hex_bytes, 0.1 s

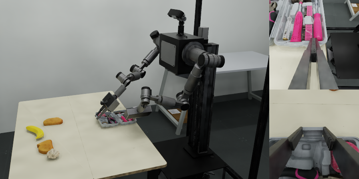R -253 822 1717, -67 71 -24, -34 0 94, 38. L -11 836 1698, -24 70 67, 94 0 33, 0. Camera 872, 0 34 94, 100 0 0

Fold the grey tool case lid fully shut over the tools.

82E8017BE803817801B117E68058078007E47F0FFF
